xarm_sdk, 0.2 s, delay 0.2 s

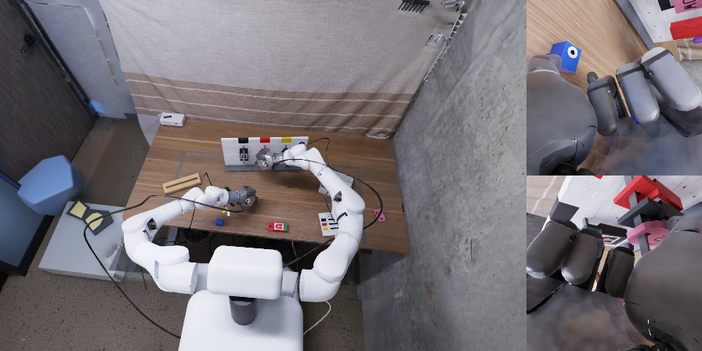R 692 -14 178, 70 7 -71, 11 -99 1, 52, tips -26 -133 239, -24 -191 239, -4 -138 138, 19 -142 130, 32 -145 124. L 533 63 59, 73 5 -68, 9 -100 2, 40, tips -51 143 230, -49 190 231, -18 138 131, 4 142 127, 23 145 123. Camera -184 -41 1394, 54 2 -84, 7 -100 2
right.set_servo_cartesian([692.0, -14.4, 178.4, 179.4, -45.0, 6.9])
right.set_gripper_position(462)
right.move_thumb(-26.4, -133.2, 239.2)
right.move_index(-24.0, -190.7, 238.7)
right.move_middle(-4.1, -138.0, 138.3)
right.move_ring(18.6, -141.9, 130.0)
right.move_little(32.4, -145.1, 124.0)
left.set_servo_cartesian([532.6, 62.5, 58.8, 178.1, -46.9, 6.7])
left.set_gripper_position(360)
left.move_thumb(-50.9, 142.9, 230.1)
left.move_index(-48.7, 190.0, 230.9)
left.move_middle(-18.4, 138.3, 130.7)
left.move_ring(4.2, 142.2, 127.3)
left.move_little(22.5, 144.5, 123.1)

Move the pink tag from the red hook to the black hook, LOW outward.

right.set_servo_cartesian([698.0, -15.0, 170.1, 179.8, -45.3, 6.1])
right.set_gripper_position(120)
right.move_thumb(-24.1, -139.7, 237.4)
right.move_index(-21.6, -185.1, 237.3)
left.set_servo_cartesian([532.5, 62.5, 58.7, 178.1, -46.9, 6.7])
left.set_gripper_position(390)
left.move_thumb(-50.9, 143.0, 230.0)
left.move_little(22.5, 144.6, 123.0)
